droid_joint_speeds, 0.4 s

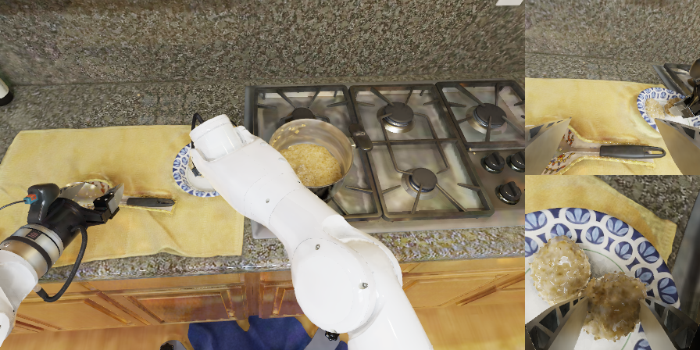R joints 11 -102 -48 -32 144 47 -16, 691 37 41, 51 6 -86, 39 -91 17, 40. L joints 85 -29 -100 -120 -90 49 23, 561 275 172, 87 -25 -42, -20 -97 15, 85. Camera 171 -8 770, 54 -7 -84, -10 -99 2

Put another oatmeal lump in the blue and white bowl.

[-0.04, -0.02, -0.01, 0.05, -0.01, 0.00, 0.02, 0.33, 0.00, 0.00, 0.00, 0.00, 0.00, 0.00, 0.00, 0.00]
